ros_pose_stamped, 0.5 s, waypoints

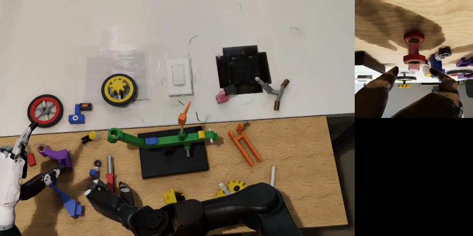R 388 153 37, 76 0 -65, 1 100 1, 44, tips 16 81 171, 14 140 190, 6 91 124, -8 97 116, -31 110 118. L 413 232 304, 61 -76 -24, 58 22 79, 95, tips -15 70 164, -15 178 166, -3 110 116, 11 112 111, 35 114 109. Camera 139 15 1118, 35 -4 -94, -12 -99 0
right_pose: {position: {x: 0.3878, y: 0.1533, z: 0.0371}, orientation: {x: 0.006, y: 0.907, z: 0.003, w: 0.421}}
right_gripper: {position: 0.0444}
right_thumb: {thumb_x: 0.0158, thumb_y: 0.0813, thumb_z: 0.1713}
right_index: {index_x: 0.0142, index_y: 0.1398, index_z: 0.1899}
right_middle: {middle_x: 0.0062, middle_y: 0.0914, middle_z: 0.1239}
right_ring: {ring_x: -0.0085, ring_y: 0.0969, ring_z: 0.1163}
right_little: {little_x: -0.0305, little_y: 0.1103, little_z: 0.1183}
left_pose: {position: {x: 0.4133, y: 0.2315, z: 0.3036}, orientation: {x: 0.626, y: 0.476, z: 0.015, w: 0.617}}
left_gripper: {position: 0.0950}
left_thumb: {thumb_x: -0.0155, thumb_y: 0.0696, thumb_z: 0.1637}
left_index: {index_x: -0.0154, index_y: 0.1779, index_z: 0.1658}
left_middle: {middle_x: -0.0033, middle_y: 0.1104, middle_z: 0.1157}
left_ring: {ring_x: 0.0109, ring_y: 0.1121, ring_z: 0.1111}
left_little: {little_x: 0.0345, little_y: 0.1136, little_z: 0.1093}

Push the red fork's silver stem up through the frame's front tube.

right_pose: {position: {x: 0.4156, y: 0.1510, z: 0.0153}, orientation: {x: 0.007, y: 0.906, z: -0.003, w: 0.422}}
right_gripper: {position: 0.0414}
right_index: {index_x: 0.0142, index_y: 0.1399, index_z: 0.1899}
left_pose: {position: {x: 0.4135, y: 0.2308, z: 0.3059}, orientation: {x: 0.624, y: 0.474, z: 0.015, w: 0.621}}
